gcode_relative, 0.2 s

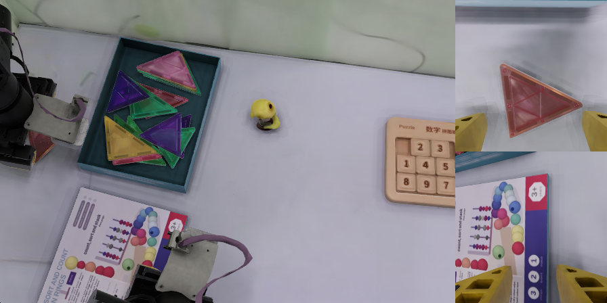R 154 92 59, 53 22 -82, -11 -94 -32, 33. L 351 320 28, 1 -4 -100, -100 8 -2, 72. Camera 56 -2 817, 35 4 -94, 11 -99 0

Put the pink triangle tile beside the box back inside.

T1 G91 G1 X0.0 Y0.0 Z0.0 A0.0 B0.0 C0.0 S33.9
T2 G91 G1 X0.0 Y0.0 Z0.0 A0.1 B0.1 C0.0 S71.8
